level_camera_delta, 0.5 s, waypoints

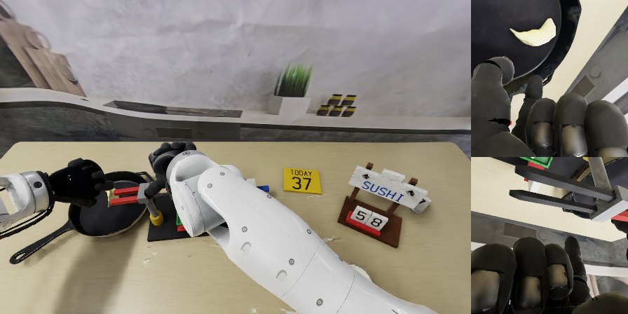R -172 441 351, -53 84 -9, 7 -6 -100, 57, tips -59 -128 188, -40 -199 192, -26 -129 97, -21 -133 86, 2 -125 79. L -349 520 374, -2 99 15, 44 -13 89, 24, tips -34 132 200, -14 160 194, -20 121 110, -9 124 99, -1 121 84. Camera 615, -1 72 70, 100 1 0

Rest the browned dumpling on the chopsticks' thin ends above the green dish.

R566487503499509490498t501499500 L492509522506517514504t501501500i500500500
